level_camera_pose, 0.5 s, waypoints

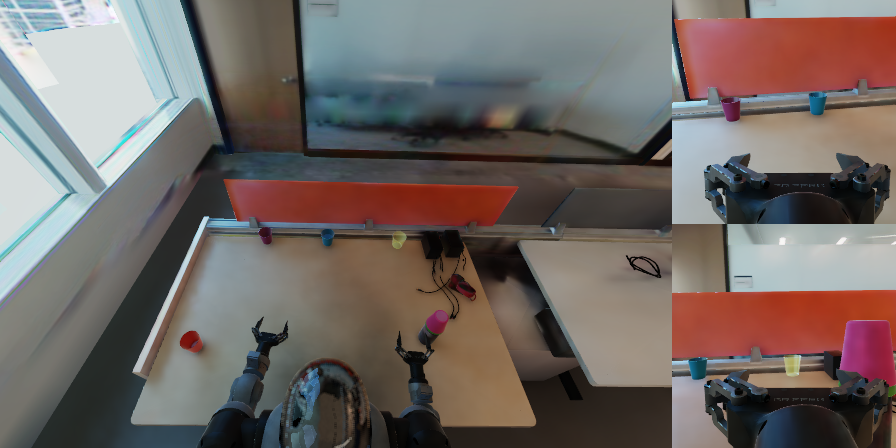R 337 1116 425, 6 -3 100, 100 2 -6, 102. L -225 1131 481, 14 27 95, 99 2 -15, 102. Camera 1307, 2 74 67, 100 -3 0
R584779356506497600600502494102 L444783370514527595599502485102

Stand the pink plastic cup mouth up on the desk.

R606777349523477594597501477102
